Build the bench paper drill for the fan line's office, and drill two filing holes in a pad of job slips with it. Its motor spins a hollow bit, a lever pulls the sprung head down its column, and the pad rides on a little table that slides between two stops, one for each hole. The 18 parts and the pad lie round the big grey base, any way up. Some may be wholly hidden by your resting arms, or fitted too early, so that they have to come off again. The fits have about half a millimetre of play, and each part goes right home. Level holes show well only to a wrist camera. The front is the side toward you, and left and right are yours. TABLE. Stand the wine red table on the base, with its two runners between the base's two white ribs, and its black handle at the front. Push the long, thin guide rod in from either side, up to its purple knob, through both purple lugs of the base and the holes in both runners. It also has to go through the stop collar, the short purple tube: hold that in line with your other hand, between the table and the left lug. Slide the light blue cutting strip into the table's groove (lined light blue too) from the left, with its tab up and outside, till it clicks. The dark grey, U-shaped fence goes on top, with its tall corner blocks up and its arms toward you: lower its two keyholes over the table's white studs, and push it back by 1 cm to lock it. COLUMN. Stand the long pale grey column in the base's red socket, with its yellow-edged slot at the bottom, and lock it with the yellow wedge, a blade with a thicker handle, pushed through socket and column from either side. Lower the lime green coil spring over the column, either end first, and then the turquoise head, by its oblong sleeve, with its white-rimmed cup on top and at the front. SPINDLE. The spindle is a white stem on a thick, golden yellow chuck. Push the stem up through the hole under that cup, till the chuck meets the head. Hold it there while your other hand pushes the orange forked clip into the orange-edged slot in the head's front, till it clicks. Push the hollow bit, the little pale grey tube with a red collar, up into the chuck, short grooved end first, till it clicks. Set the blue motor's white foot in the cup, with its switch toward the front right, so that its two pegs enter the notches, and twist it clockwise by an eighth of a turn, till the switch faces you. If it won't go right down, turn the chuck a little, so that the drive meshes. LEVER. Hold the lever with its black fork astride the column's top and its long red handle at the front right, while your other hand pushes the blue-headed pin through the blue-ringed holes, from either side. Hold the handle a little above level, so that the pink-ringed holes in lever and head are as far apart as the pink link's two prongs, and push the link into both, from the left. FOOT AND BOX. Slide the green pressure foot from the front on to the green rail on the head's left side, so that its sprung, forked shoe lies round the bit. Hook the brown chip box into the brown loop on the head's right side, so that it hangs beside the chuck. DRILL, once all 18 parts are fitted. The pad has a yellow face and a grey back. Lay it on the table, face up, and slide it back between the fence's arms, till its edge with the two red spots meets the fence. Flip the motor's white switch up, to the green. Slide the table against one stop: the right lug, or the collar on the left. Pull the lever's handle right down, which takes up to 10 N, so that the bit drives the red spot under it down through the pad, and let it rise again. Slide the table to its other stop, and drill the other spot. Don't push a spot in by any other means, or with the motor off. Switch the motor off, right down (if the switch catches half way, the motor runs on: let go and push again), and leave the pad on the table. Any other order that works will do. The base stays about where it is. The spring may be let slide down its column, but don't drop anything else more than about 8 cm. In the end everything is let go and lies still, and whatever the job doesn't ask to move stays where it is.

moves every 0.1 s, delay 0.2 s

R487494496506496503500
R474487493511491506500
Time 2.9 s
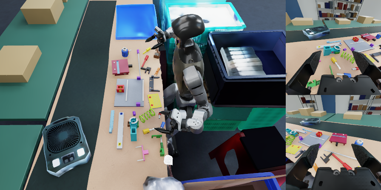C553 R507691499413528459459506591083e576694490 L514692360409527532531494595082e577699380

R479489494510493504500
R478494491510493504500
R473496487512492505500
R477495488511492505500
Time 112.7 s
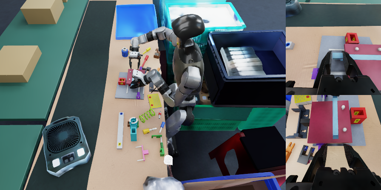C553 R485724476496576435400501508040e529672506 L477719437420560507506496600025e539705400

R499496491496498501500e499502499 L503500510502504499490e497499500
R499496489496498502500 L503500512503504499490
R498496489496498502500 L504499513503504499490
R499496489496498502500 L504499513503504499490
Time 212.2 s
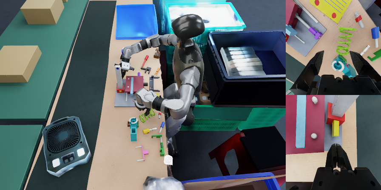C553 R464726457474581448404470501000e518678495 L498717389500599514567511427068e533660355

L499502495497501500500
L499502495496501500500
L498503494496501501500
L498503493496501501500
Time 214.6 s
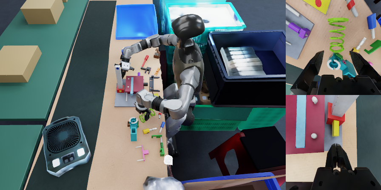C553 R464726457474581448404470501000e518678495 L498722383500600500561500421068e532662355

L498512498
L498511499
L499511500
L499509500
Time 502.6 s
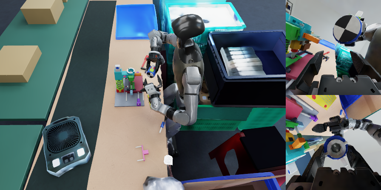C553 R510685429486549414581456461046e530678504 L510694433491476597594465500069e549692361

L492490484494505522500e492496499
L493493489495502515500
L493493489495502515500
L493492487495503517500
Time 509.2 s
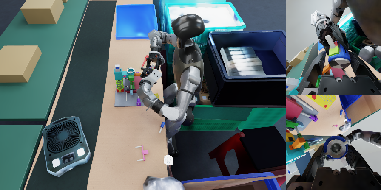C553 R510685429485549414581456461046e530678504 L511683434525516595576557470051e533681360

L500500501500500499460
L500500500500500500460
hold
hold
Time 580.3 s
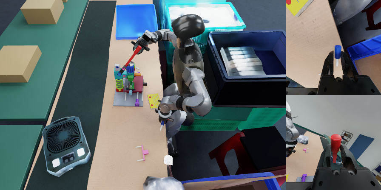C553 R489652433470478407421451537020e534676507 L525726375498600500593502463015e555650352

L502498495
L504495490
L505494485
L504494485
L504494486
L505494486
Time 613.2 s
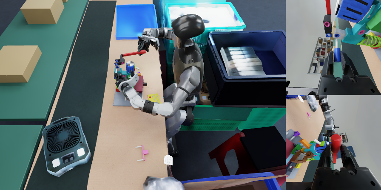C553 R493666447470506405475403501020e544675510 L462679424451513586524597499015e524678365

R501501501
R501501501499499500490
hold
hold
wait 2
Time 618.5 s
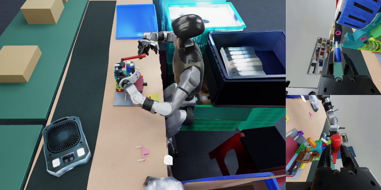C553 R493673447470506405475403502020e545680508 L463680429451514586525597499015e523679366

L500499502
hold
hold
hold
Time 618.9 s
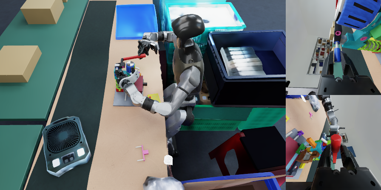C553 R493673447470506405475403502020e545680508 L463680429451514586525597499015e523679366

hold
L501500503
L501500505
L500500507
L500500507
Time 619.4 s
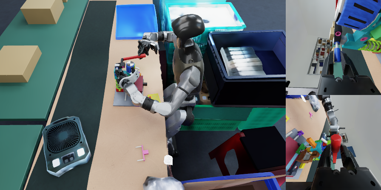C553 R493673447470506405475403502020e545680508 L463679430451514586524597498015e523679367

L500500505
L500500504
L500500504
L500500505
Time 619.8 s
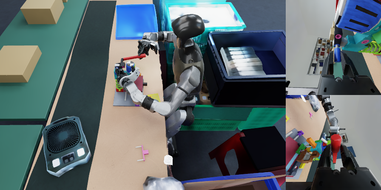C553 R493673447470506405475403502020e545680508 L463680432451514586524597499015e522680367

L500500505
L500500506
L501500505
L502499507
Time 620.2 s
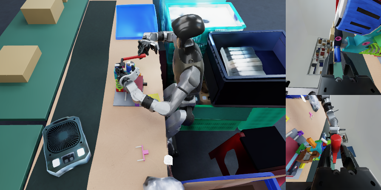C553 R493673447470506405475403502020e545680508 L463680433451514586524597498015e522680368

L504499508
L504499508501502500490
L505499509501503500490
L504499507
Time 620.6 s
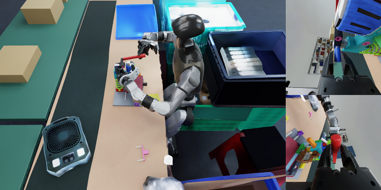C553 R493673448470506405475403502020e545680508 L462680434449514585524597498015e522680368

L504499507
L504499507
L504499506
L504499506
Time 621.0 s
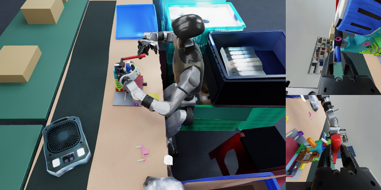C553 R493673448470506405475403502020e545680508 L462680434449514585524597498015e522680368

L504499506
L504499506
L504499506
L504499506
L504499506
L504499506
L504499506
L504499506
L502500503501501500490
L501500502500500500490
L500500501
L500500501500500500514
L501500502501501500511
L501500502501501500508
hold
L499502499
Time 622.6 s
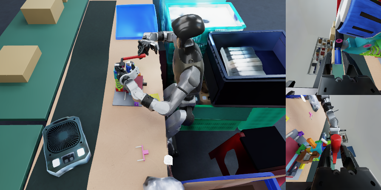C553 R493673447470506405475403502020e545680508 L463679435450513586524597499025e522681369

hold
L501501497
L502500496
L503500494
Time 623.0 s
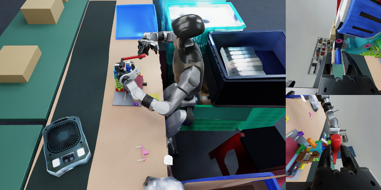C553 R493673447470506405475403502020e545680508 L462679435450513586524597499025e522681369

L504499495
L504499495
L504499495
L504499494
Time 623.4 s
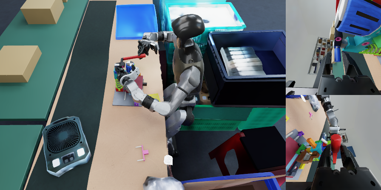C553 R493673447470506405475403502020e545680508 L463679433450514585524597498025e523680368

L504499495
L504499495
L504499495
L504499494
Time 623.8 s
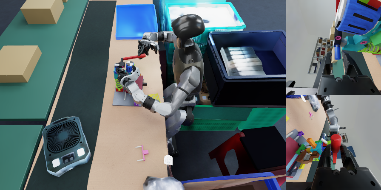C553 R493673447470506405475403502020e545680508 L464679432450513585524597499025e524680366

L504499496
L503499498
L502500499
hold
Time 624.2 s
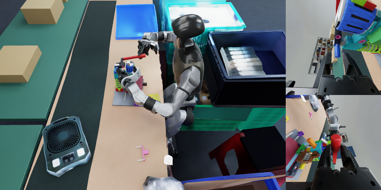C553 R493673447470506405475403502020e545680508 L465679430450513586523597499025e525680365

hold
hold
hold
hold
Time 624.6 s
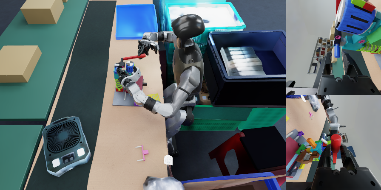C553 R493673447470506405475403502020e545680508 L465679430450513586524597499025e525680365

hold
L503501495501498499500
L505503490502496498500
L506503487504495497500
L506501487505496498500
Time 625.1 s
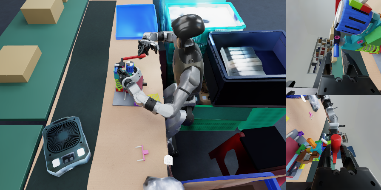C553 R493673447470506405475403502020e545680508 L466680428449514585526597500025e527680364

L507501486505496498500
L507500486504495498500
L505499490504496499500
L504500490504496499500
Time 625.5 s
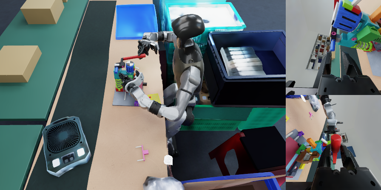C553 R493673447470506405475403502020e545680508 L469682423445512582530595506025e532681361

L505502488505495498500
L506504486505495497500
L506503487505495497500
L506503487505494497500
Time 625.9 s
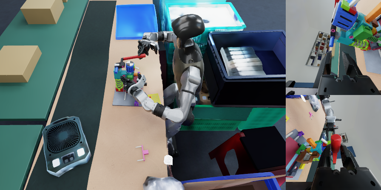C553 R493673447470506405475403502020e545680508 L471683419441510580532594512025e537681358

L506503487505494497500
L506503487505494498500
L506503486505495498500
L506504486505494497500
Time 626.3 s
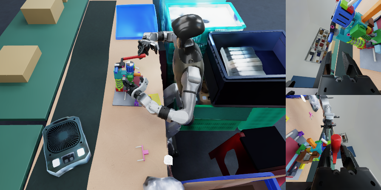C553 R493673447470506405475403502020e545680508 L474685414436508576535592520025e543681356

L506504486505495497500
L507504487505494497500
L505504488504495498500
L506504489505495498500
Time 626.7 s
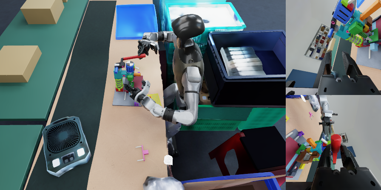C553 R493673447470506405475403502020e545680508 L476687409431507572537589528025e548680355

L505505487505495497500
L507506486505494497500
L507505486505494497500
L507505487505495497500
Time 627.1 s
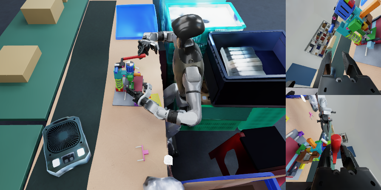C553 R493673447470506405475403502020e545680508 L478689404426505568538585535025e553680354

L506504489504496497500e512502501
L506504489504496497500e513503501
L506506487504495497500
L507506487505495497500
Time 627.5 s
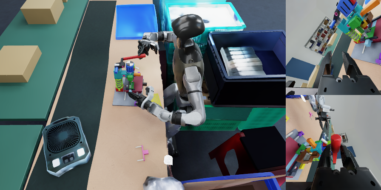C553 R493673447470506405475403502020e545680508 L480691400423505563539582542025e557679354

L507507487506494497500
L507508485506493496500
L506507488504494497500
L505507488504495497506
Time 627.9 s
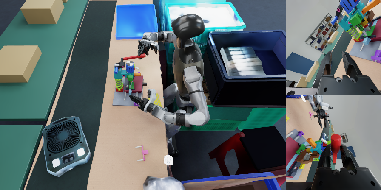C553 R493673447470506405475403502020e545680508 L483693396419504558540577550025e561679354

L506507488505495496506
L507509486505494495500
L508510485505493495500
L508509485505493496500
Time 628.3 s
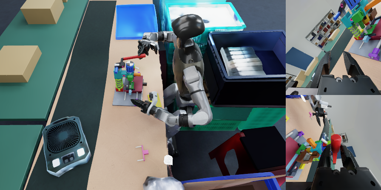C553 R493673447470506405475403502020e545680508 L485694392416504554539574555031e564678354

L506507488504495497500
L506508488504495497500
L507509487505495496500
L508511485506494495500
